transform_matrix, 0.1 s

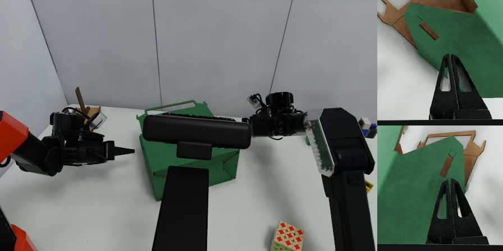R 474 -82 72, 18 92 -34, 65 -37 -66, 0. L 323 198 88, 54 -73 -42, -44 -67 61, 0. Camera -154 -37 593, 77 10 -63, 13 -99 0
right matrix: 0.737 0.651 0.180 0.474 0.102 -0.371 0.923 -0.082 0.668 -0.662 -0.340 0.072; gripper: 0.000
left matrix: 0.722 -0.436 0.537 0.323 0.143 -0.665 -0.733 0.198 0.677 0.606 -0.418 0.088; gripper: 0.000

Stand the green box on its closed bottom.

right matrix: 0.733 0.656 0.179 0.474 0.105 -0.368 0.924 -0.080 0.672 -0.658 -0.339 0.074
left matrix: 0.705 -0.430 0.564 0.326 0.198 -0.645 -0.738 0.200 0.681 0.632 -0.369 0.082
